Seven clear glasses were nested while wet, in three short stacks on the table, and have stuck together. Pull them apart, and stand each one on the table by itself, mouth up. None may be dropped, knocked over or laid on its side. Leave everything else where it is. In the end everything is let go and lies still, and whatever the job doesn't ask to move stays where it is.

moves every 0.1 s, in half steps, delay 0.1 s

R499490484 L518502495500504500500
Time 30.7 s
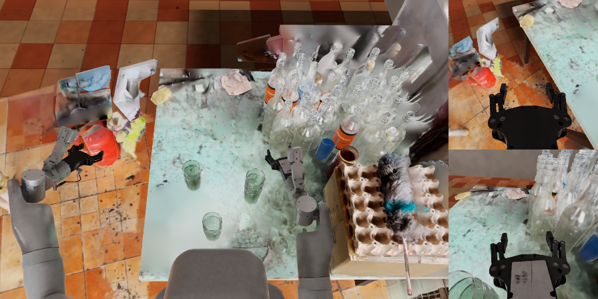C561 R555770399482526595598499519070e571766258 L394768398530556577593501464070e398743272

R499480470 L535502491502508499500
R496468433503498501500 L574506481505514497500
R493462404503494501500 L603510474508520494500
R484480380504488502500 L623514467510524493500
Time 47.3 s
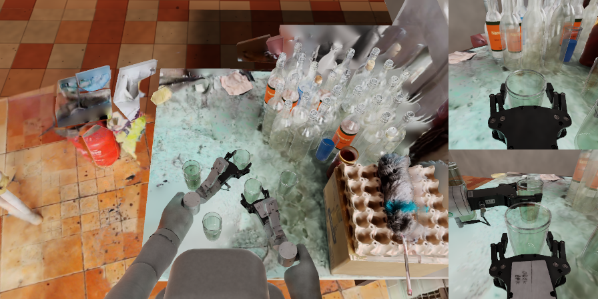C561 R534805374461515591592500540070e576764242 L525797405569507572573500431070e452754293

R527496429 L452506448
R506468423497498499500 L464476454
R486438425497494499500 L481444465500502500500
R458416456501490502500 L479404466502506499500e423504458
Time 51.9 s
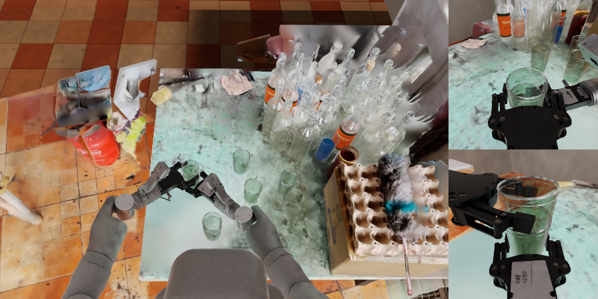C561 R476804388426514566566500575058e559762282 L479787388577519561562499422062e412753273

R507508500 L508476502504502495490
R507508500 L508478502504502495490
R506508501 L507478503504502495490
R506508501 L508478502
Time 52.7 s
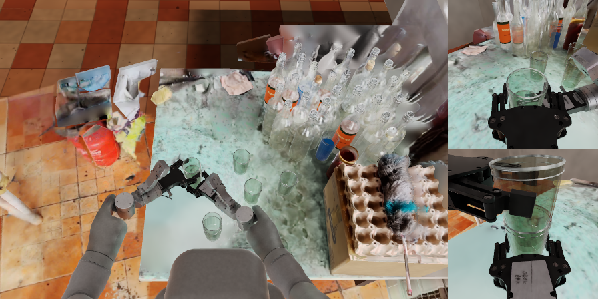C561 R477805389427515566567500574058e560762282 L480782389578515561562500421062e411753273

L497508499
L497508499
L497506499
L497504499
hold
L500484500
L500466500
L500428500
L498406501
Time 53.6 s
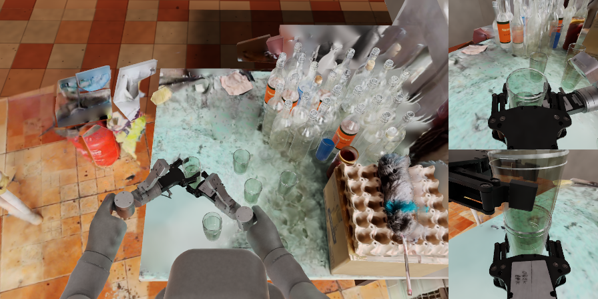C561 R477805389427515566567500574058e560762282 L480779388578517561562499421062e410752272

Re513496508 L493410490503498501490
Re515496512 L487426480
L474462448503492501490
L462488427503488501490
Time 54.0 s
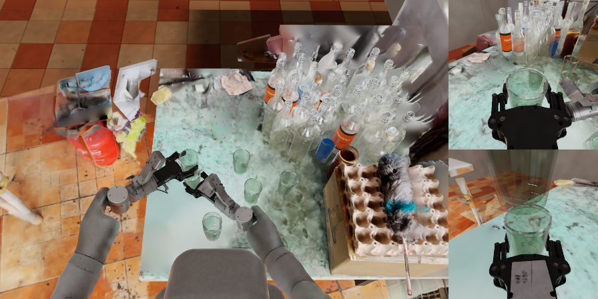C561 R476805388426515566566500575058e561761282 L478764386576516563564500423062e404749267

L458536405498488501490
L455566405498486501490
L457592408497486499490e496490399
Re514494510 L462602415497486499490e510496411
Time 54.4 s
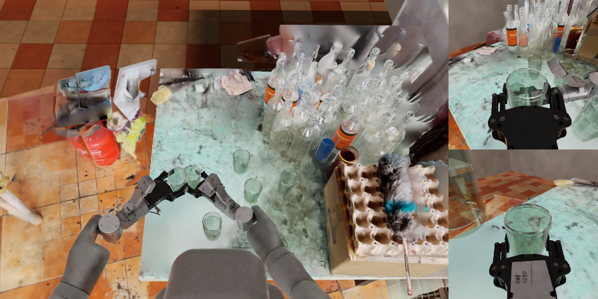C561 R477805388426515566567500575058e561761283 L470771369570515570571501430062e399746249

Re515494512 L466604431497486499490
L472606444497490499490
L483584468497494499490
L493566483
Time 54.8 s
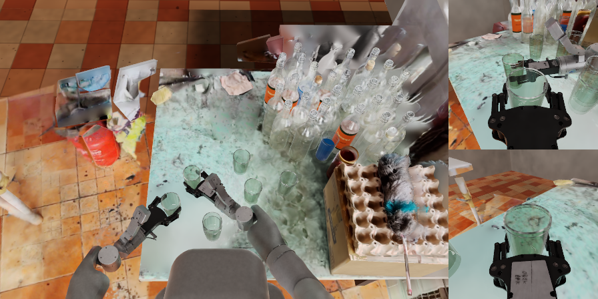C561 R477805389426515566567500575058e563761284 L463790357564515576576501436062e402747237

L499538496
L501522502
R500502500500500500514 L502508503502500499514
R500502500500500500513 L501502502500500500509
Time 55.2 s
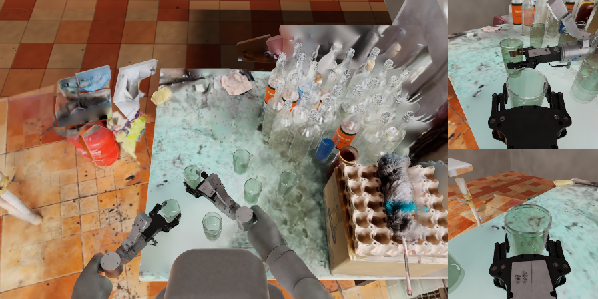C561 R477805388426515566567500575058e563760284 L463798356563516576577500436062e404749237

R500500500500500500511e510496508 L502502499500502500507
Re510496508
hold
hold
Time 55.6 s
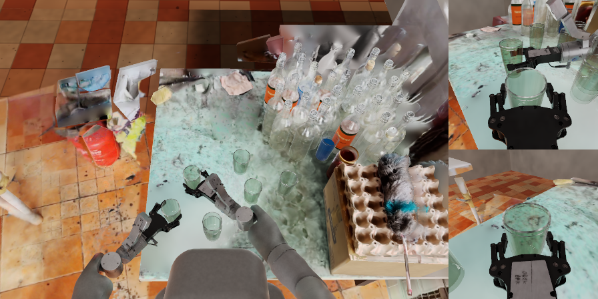C561 R477805388426516566567500575069e564760285 L463798356563516576577500436069e404749238

hold
hold
hold
hold
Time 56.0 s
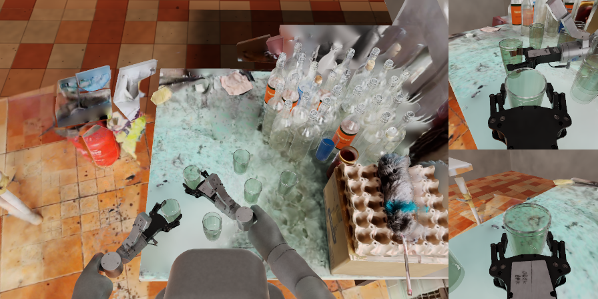C561 R477805388426515566567500575070e564760285 L463798356563516576577500436069e404749238

hold
hold
R515500487 L488500486
R531500474 L475500471
R548504457 L461504447
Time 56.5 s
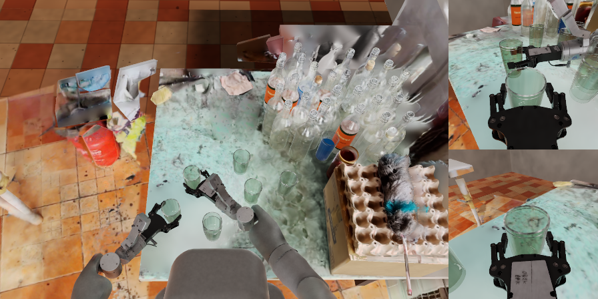C561 R478804387426515566567500575070e567760283 L462798354564515576577500436069e403748236

R557500449497502499500 L455504434
R570466450499510498500 L486512422498502501500
R575436454499514498500 L522518418498506501500
R579412453501506502500 L570524418497510499500
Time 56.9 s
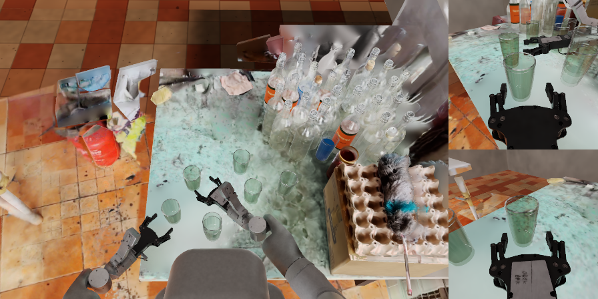C561 R490800379429516569570500572070e580761273 L457799342564515575576501435069e400743229

R585408454 L599528425497512499500
R588418440500492500500 L608520441498512497500
R581428423500482500500 L599516457499510498500
R570456400499482498500 L571510473
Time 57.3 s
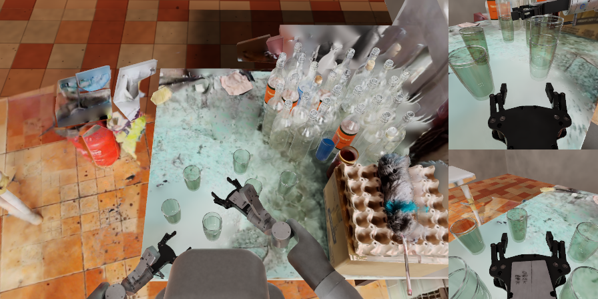C561 R506782368427515567568501573070e599754261 L475804328570517569570501429069e404744225

R561474384501486497500 L548504485501502497500
R532512369498488497500 L520502494
R514536372498488497500e533454431 L507500500
R495552385497490499500e510478443
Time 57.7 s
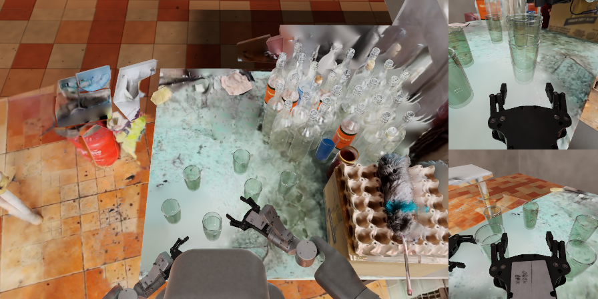C561 R516778346421515560561499580070e614741249 L483805325572516568568500427069e408746224

R487560402496492501500
R486548432496496501500
R489534455
R494516477
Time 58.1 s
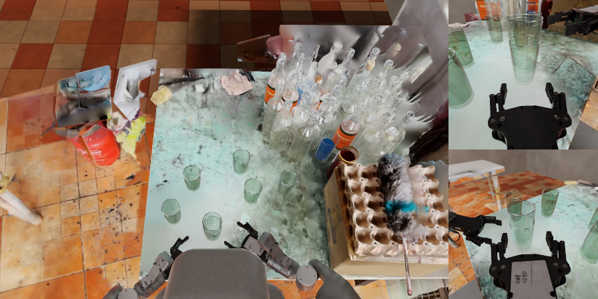C561 R514787330419515556557500582070e615739241 L483805325572516568569500427069e408746224

R498508489
R501504497
hold
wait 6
R485500513 L516500513
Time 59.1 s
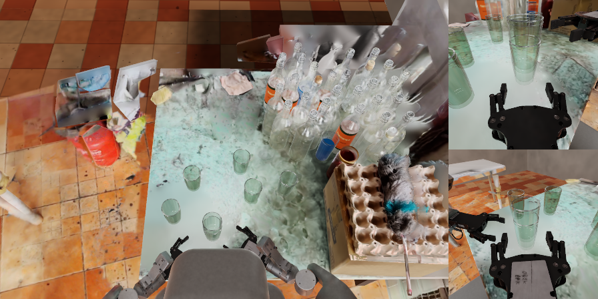C561 R513788327419515556557500582070e614740240 L483805325572516568569500427069e408747224

R470500523 L531500527
R449494539 L548498545
R437494545 L557500556
R440492543 L553496553
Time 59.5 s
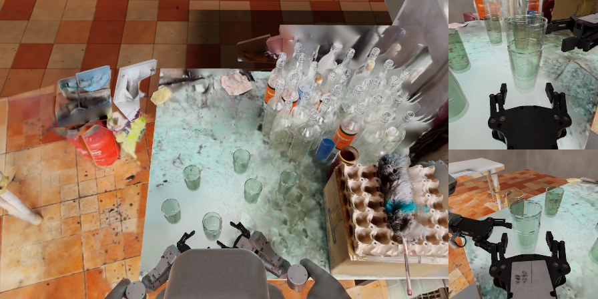C561 R506789332419516556557500582070e610745242 L490805331572516568569500427069e412751227

R451494535 L545496545
R465496526 L533498531
R472496519 L527498523
R485496510500498500478 L512500511500500500474
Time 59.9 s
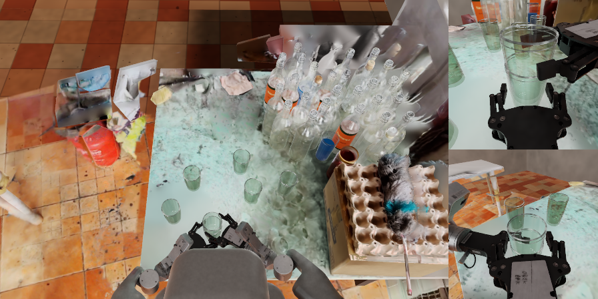C561 R498788339419516556557500582070e603752246 L498805340572516568569500427069e418756233

R493498504500498500478 L505502504500502500474
R499498503502498499485 L500504500500502500483
R498500501502500499487 L499504498500500500487
R497500499500500500487 L499504498498500501487
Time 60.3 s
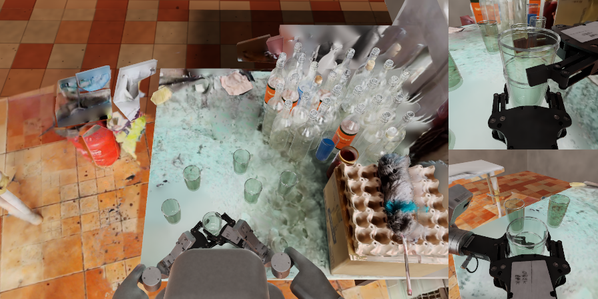C561 R496788340419516556557500582062e602753248 L499805341572515568568500427058e419757234

R500500500500500500487 L499504498498500501487
hold
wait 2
R500494500
R500490500
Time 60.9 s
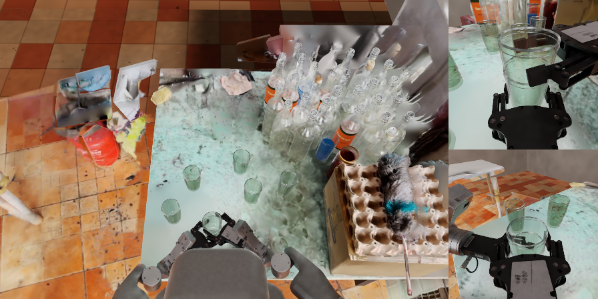C561 R496788340419516556557500582062e602753248 L499805341572515568568500427058e419757234

R500484500
R500478500
R497472499
R497464502
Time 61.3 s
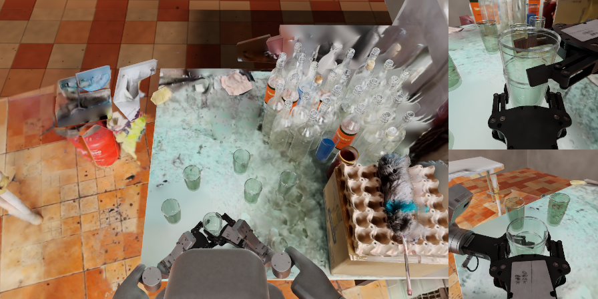C561 R497788339419518556557500582062e603752248 L499804340572515567568500427058e419757234

R497466502 L497502502
R494470502503498505490 L496504501
R492474503503498505490 L496506501
R492474503503498505490 L496506501
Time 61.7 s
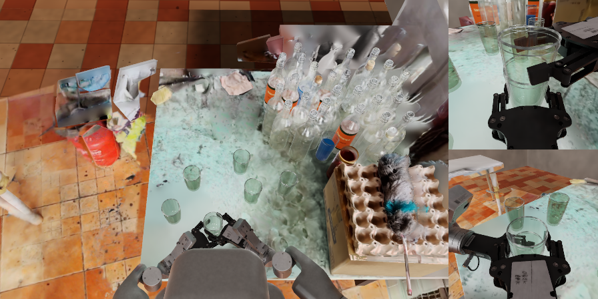C561 R497786339419519556557500582062e604751247 L500804340572515567568500427058e419757234

R497482502
R498490501
R498494501
hold
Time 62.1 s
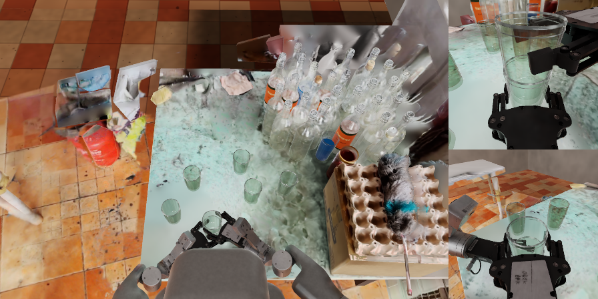C561 R496784339418517555556500583062e604751248 L499805341572516568568500427058e418757234

hold
R500480500
R500464500
R500436500
R501418502
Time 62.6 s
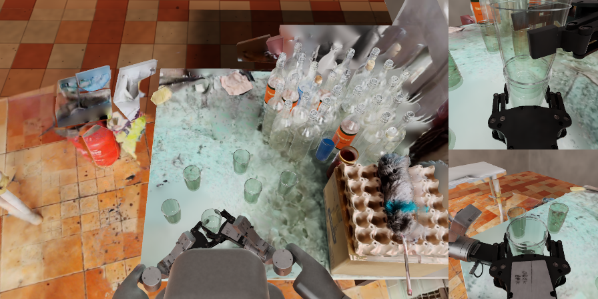C561 R496778339418516555556501583062e605750248 L499805341572516568569500427058e418757234

R513418498503504501490
R524434496
R553470488499508498490
R578492483499514498490
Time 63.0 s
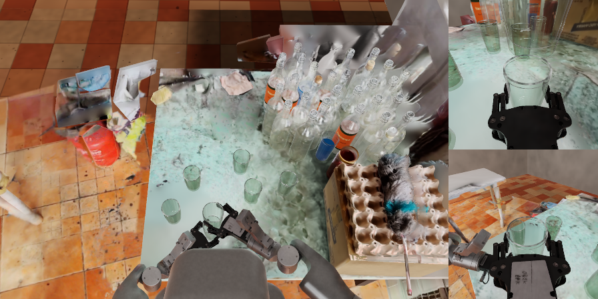C561 R499763339419515557557500582062e610745246 L499805341572516568569500427058e418757234

R594540478498516497490
R594572475498516497490
R588606477497518495490e509470453
R577620479497516495490e491496458
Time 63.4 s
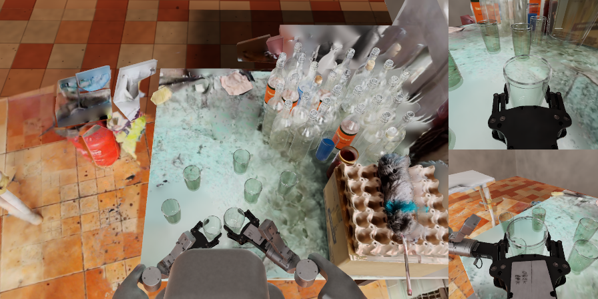C561 R516769335425513565566500575062e617735239 L499805341572516568569500427058e418757234

R561622483495514496490
R548616489495512496490
R526590492496506498490
R514570495
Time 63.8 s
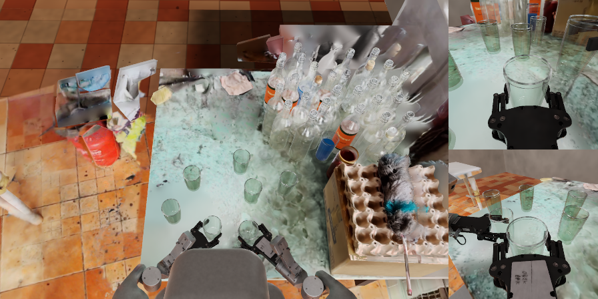C561 R527790332431515571572500570062e614737233 L499805341572516568569500427058e418757234

R506542501
R503530501
R502516499500500500514 L500500500500500500514
R502510499500500500509 L500502500500500500513
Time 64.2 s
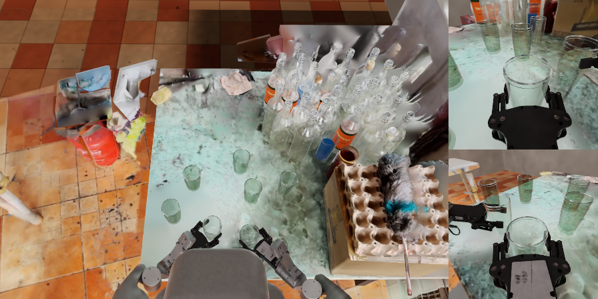C561 R528797332432515571572500569062e611741233 L499805341572516568568500427059e418757234

R502506499499500498508 L500498500501500497510
R503508498 L502490506
R503508498 L500492507
R503508498 L499494506
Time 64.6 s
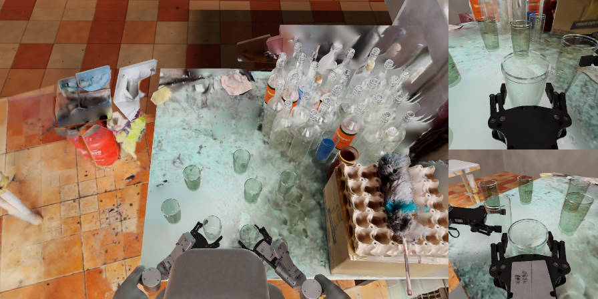C561 R527797332431515571572500569069e610741233 L499806340572516567568500427069e419757234

R502506499 L501494504
R502506499 L501496502
R502504499
hold
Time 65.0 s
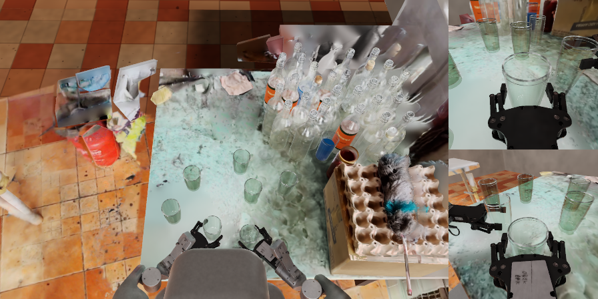C561 R528798332431515571572500569070e611741233 L499805340572516567568500427069e418757234

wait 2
R511500488 L488500489
R524500474 L474500476
R542502455 L454504457
R556500443 L442504443
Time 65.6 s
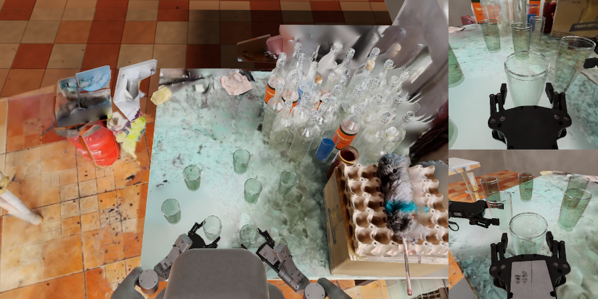C561 R531798329431515571572500570070e612738232 L496805338572514568568500427069e416755232

R547504451 L450506452
R532504466 L466506465
R517502486 L483502482
R507502496 L492504491
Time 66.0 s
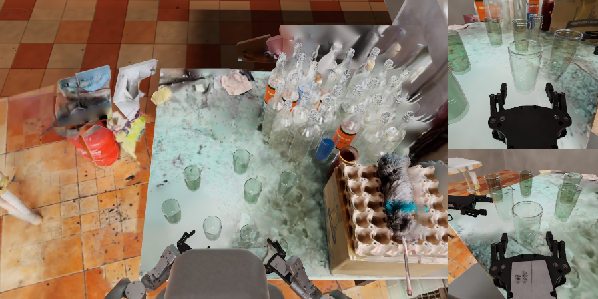C561 R538798320431516571572500570070e617731230 L488805330572515568568500427069e411750227

hold
hold
hold
hold
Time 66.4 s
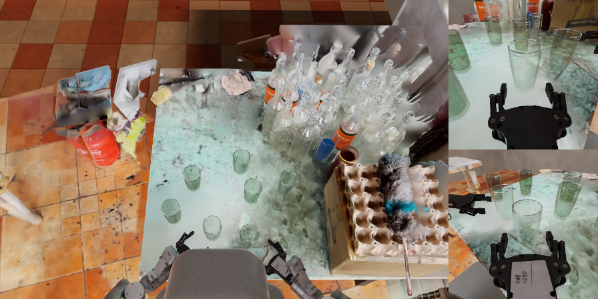C561 R539798320431516571572500570070e617731230 L487805330572515568568500427069e411750226

hold
hold
hold
hold
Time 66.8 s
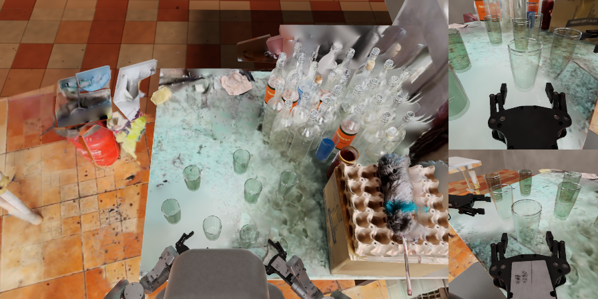C561 R539798320431516571572500569070e617731230 L487805329572515567568500427069e411749226

hold
hold
hold
hold
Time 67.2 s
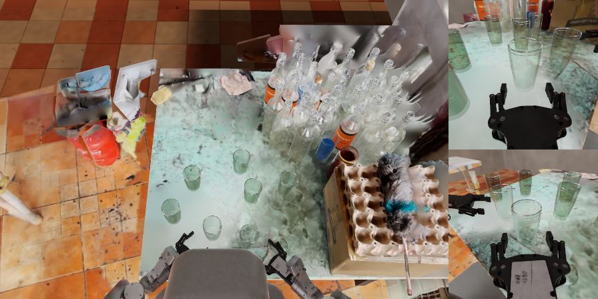C561 R539798320431516571572500569070e617731230 L487805329572515567568500427069e411749226

done
